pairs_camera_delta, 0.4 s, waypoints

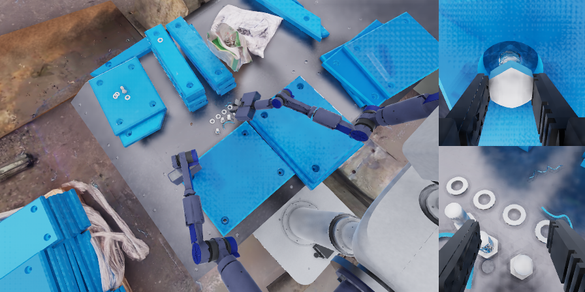R 76 -206 1191, -65 -5 76, 36 -90 25, 36. L -152 156 1131, 8 34 94, 82 -55 13, 22. Camera 1196, -1 -24 -97

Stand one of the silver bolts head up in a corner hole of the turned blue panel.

R: position x=+0 y=+0 z=+0 grip=+1 | L: position x=+0 y=+2 z=+6 rotation rx=+0.1 ry=+0.1 rz=-0.1 grip=-22
